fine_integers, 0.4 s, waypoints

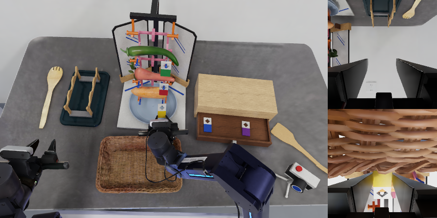R 383 -12 84, 94 7 -33, -7 100 0, 29. L 214 307 248, 91 2 -42, -2 100 0, 39. Camera -3 5 860, 48 -3 -88, 2 -100 4
38263,-1164,8414,-681,19102,511,2886,21382,30674,24843,-197,20070,112,3947

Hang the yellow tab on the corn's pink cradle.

39875,-1279,7506,-675,18991,542,0,21384,30669,24825,-196,20086,119,3986
